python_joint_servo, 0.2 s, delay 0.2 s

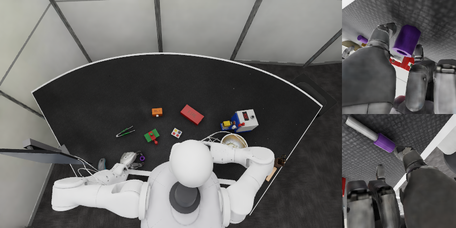R joints 76 -42 -16 114 -129 12 3, 251 16 59, -4 9 -99, -42 -90 -6, 35, tips -53 -75 197, -50 -117 197, -28 -79 95, -8 -80 88, 11 -86 81. L joints 134 -91 -105 115 -101 -45 -11, 226 271 17, 11 -48 -87, 97 22 0, 46, tips -53 72 192, -52 128 193, -26 85 90, -5 87 85, 13 92 75. Camera 33 53 1293, 40 2 -92, 6 -100 0
right.servo_j([1.322, -0.734, -0.279, 1.990, -2.245, 0.214, 0.060])
right.gripper.move(0.035)
right.move_thumb(-0.053, -0.075, 0.197)
right.move_index(-0.050, -0.117, 0.197)
right.move_middle(-0.028, -0.079, 0.095)
right.move_ring(-0.008, -0.080, 0.088)
right.move_little(0.011, -0.086, 0.081)
left.servo_j([2.341, -1.597, -1.828, 1.999, -1.765, -0.789, -0.196])
left.gripper.move(0.046)
left.move_thumb(-0.053, 0.072, 0.192)
left.move_index(-0.052, 0.128, 0.193)
left.move_middle(-0.026, 0.085, 0.090)
left.move_ring(-0.005, 0.087, 0.085)
left.move_little(0.013, 0.092, 0.075)

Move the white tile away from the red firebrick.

right.gripper.move(0.036)
left.servo_j([2.428, -1.362, -2.019, 2.049, -1.603, -0.975, -0.173])
left.gripper.move(0.048)
